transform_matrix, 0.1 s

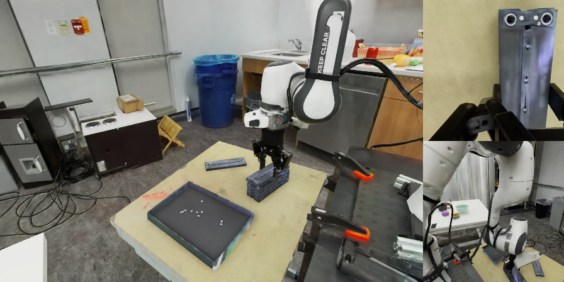R 395 -101 -42, 0 1 -100, -96 27 0, 53. Camera 180 489 398, 54 -70 -47, -81 -59 -4
matrix: -0.267 -0.964 0.004 0.395 -0.964 0.267 0.007 -0.101 -0.008 -0.002 -1.000 -0.042; gripper: 0.053

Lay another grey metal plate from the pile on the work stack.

matrix: -0.258 -0.966 0.002 0.392 -0.966 0.258 0.000 -0.102 -0.001 -0.001 -1.000 -0.043; gripper: 0.013
